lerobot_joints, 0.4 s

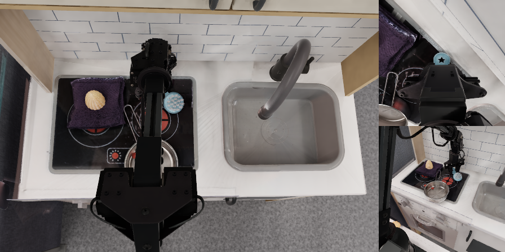R joints 1 35 -5 4 59 -48, 399 12 81, 1 -1 -100, 72 -69 1, 27. Camera 150 0 764, 24 -8 -97, 1 -100 8
{"j1.pos": 1.3, "j2.pos": 35.5, "j3.pos": -4.8, "j4.pos": 4.5, "j5.pos": 59.2, "j6.pos": -47.7, "grip.pos": 48}

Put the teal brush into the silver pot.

{"j1.pos": 1.7, "j2.pos": 25.5, "j3.pos": 0.6, "j4.pos": 4.8, "j5.pos": 64.0, "j6.pos": -47.7, "grip.pos": 0}
